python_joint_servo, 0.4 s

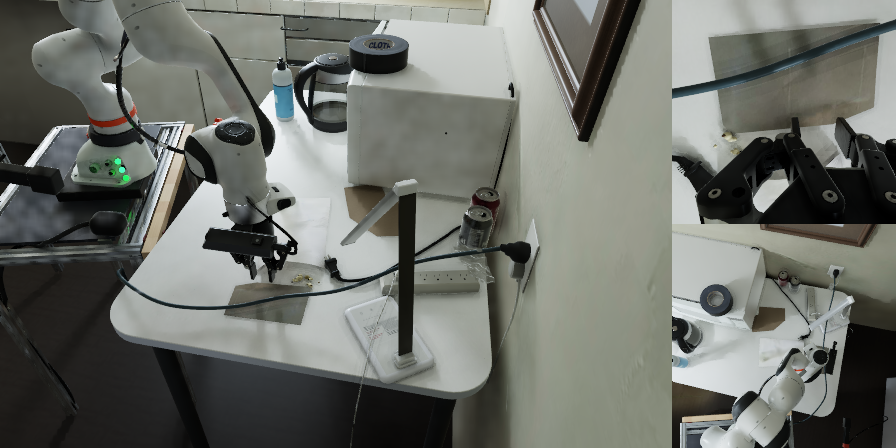R joints -47 29 -2 -121 1 154 -121, 390 -443 42, 2 -5 -100, -95 32 -4, 39. Camera 497 -1176 795, 5 76 -64, 100 -7 0
arm.servo_j([-0.825, 0.511, -0.030, -2.112, 0.010, 2.684, -2.119])
arm.gripper.move(0.039)

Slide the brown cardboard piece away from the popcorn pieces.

arm.servo_j([-0.906, 0.644, 0.022, -1.915, 0.005, 2.577, -2.305])
arm.gripper.move(0.040)
